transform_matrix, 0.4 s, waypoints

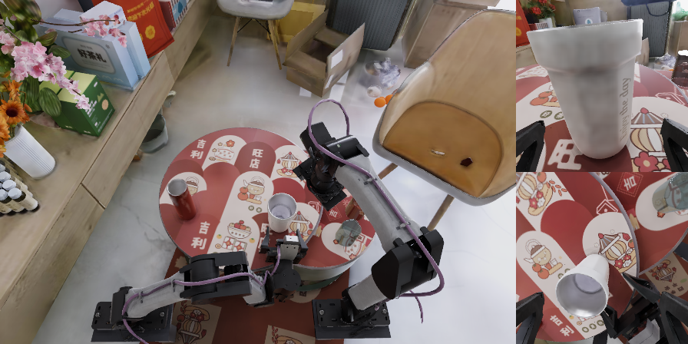R 288 -204 232, 19 0 -98, -79 -60 -16, 89. L 230 -124 64, 100 -5 -1, -5 -100 -8, 89. Camera -129 -27 975, 54 -2 -84, -1 -100 2
right matrix: 0.585 -0.787 0.193 0.288 -0.803 -0.596 0.000 -0.204 0.115 -0.155 -0.981 0.232; gripper: 0.089
left matrix: 0.010 -0.048 0.999 0.230 -0.085 -0.995 -0.047 -0.124 0.996 -0.085 -0.014 0.064; gripper: 0.089

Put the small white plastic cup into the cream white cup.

right matrix: 0.580 -0.789 0.204 0.287 -0.805 -0.594 -0.008 -0.206 0.128 -0.159 -0.979 0.237; gripper: 0.090
left matrix: 0.000 -0.005 1.000 0.231 -0.019 -1.000 -0.005 -0.121 1.000 -0.019 0.000 0.088; gripper: 0.090
